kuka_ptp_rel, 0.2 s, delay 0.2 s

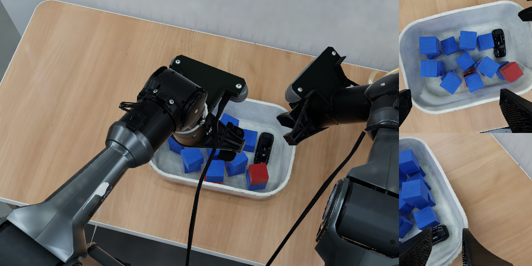R joints -11 102 -66 44 61 -92, 359 -66 101, 18 59 -78, 89 -43 -12, 33. L joints -22 72 -57 2 65 -11, 245 70 162, 25 -7 -97, -17 -98 3, 99. Camera -115 -28 959, 41 11 -90, 26 -97 0

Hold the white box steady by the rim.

R: PTP_REL {A1 -0.10, A2 1.57, A3 -1.26, A4 1.17, A5 0.49, A6 -2.16}
R: GRIP(32.7)
